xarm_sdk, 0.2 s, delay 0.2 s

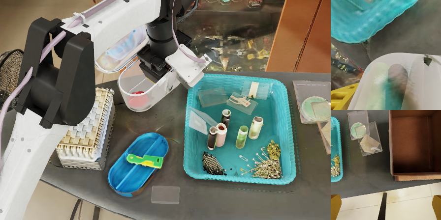R 275 -352 304, 47 1 -88, -1 -100 -1, 94. L 488 109 54, 17 -6 -98, -83 53 -18, 46. Camera -124 -1 709, 60 12 -79, 18 -98 0
right.set_servo_cartesian([274.5, -351.7, 304.4, -179.3, -28.3, -0.7])
right.set_gripper_position(848)
left.set_servo_cartesian([488.3, 109.1, 54.0, -169.8, 2.4, -122.5])
left.set_gripper_position(417)

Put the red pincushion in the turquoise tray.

right.set_servo_cartesian([274.7, -351.8, 304.6, -179.3, -28.4, -0.8])
right.set_gripper_position(850)
left.set_servo_cartesian([491.7, 62.2, 133.8, -155.1, 3.1, -123.7])
left.set_gripper_position(384)
